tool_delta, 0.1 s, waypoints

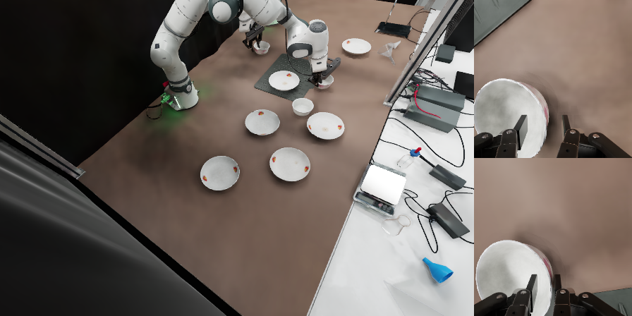R 398 810 1015, 26 95 16, -75 31 -59, 22. L 61 808 1412, 23 97 12, -86 26 -44, 44. Camera 860, -7 83 55, 100 8 0

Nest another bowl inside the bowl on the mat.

R500500503500500500499 L501502501500500500501
